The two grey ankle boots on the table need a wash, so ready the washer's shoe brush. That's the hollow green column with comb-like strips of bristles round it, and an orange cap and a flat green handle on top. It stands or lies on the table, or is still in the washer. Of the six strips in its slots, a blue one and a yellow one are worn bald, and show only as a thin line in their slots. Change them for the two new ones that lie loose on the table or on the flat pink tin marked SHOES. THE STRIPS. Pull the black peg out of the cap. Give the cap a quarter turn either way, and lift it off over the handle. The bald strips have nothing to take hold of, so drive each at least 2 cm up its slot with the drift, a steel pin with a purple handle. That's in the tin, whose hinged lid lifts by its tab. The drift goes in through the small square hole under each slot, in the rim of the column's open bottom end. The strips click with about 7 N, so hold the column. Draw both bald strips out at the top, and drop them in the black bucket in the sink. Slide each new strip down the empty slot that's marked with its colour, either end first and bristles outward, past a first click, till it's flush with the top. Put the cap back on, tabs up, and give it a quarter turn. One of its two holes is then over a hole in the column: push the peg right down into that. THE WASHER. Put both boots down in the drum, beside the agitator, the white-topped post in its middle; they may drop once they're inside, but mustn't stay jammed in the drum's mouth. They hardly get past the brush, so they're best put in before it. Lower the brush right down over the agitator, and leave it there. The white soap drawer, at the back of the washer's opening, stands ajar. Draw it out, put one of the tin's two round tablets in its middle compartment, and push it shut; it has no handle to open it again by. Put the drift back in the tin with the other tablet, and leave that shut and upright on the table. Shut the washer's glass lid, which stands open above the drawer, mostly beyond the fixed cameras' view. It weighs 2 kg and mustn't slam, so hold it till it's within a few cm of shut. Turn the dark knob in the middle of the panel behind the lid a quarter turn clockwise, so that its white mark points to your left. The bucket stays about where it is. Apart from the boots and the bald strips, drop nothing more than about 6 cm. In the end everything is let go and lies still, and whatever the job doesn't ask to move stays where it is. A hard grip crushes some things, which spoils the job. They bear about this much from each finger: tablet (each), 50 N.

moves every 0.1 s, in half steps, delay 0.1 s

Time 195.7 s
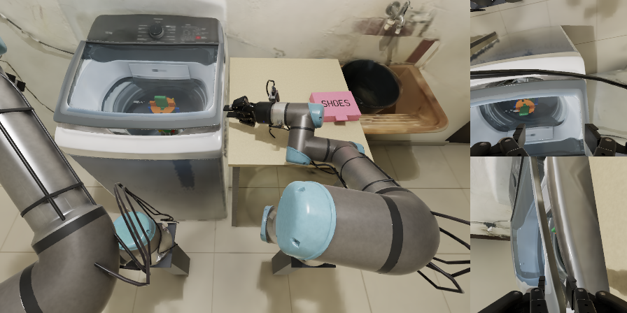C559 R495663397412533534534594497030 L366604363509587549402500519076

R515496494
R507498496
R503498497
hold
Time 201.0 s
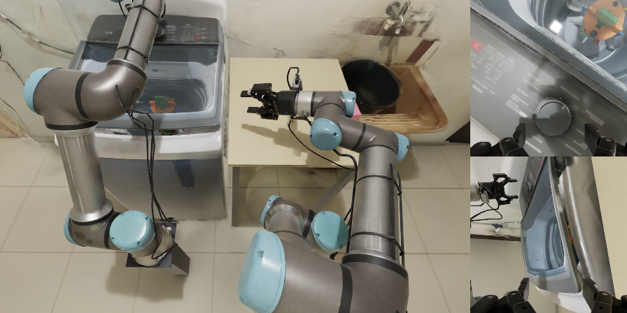C559 R509645392412533534534594497070 L418639499501594533417519448076

L499568523
L499564523
L497556520
L499548517
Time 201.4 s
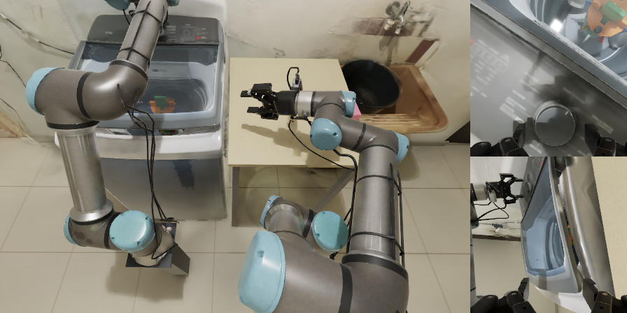C559 R509645392412533534534594497070 L418646502501594533417519448076

L498536513
L498526509
L497516505500500500460
L499510502500500500460
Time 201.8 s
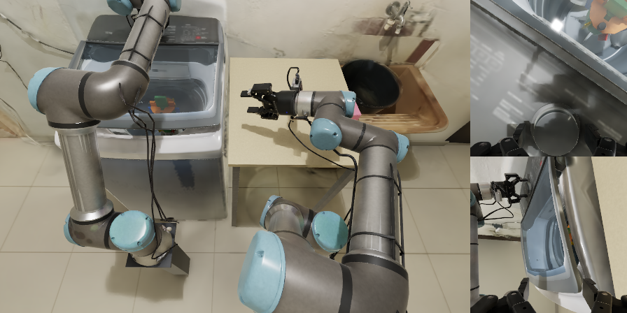C559 R509645392412533534534594497070 L418652504501594533417519448076

L499506502501506504460
L499504502500514506490
L498502501500532513460
L501502502501548516460
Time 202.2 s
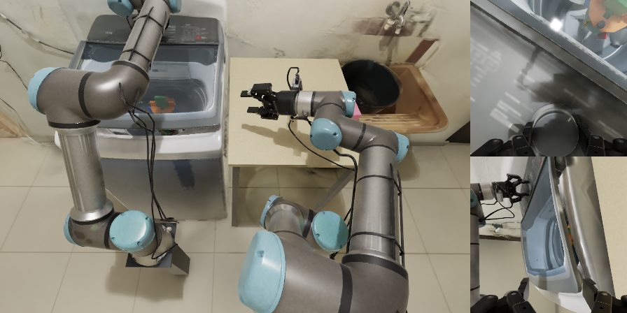C559 R509645392412533534534594497070 L418652504501594533415518450059

L500502500501568525460
L500502500500584529460
L500502500500596534490
L501502502501602537490
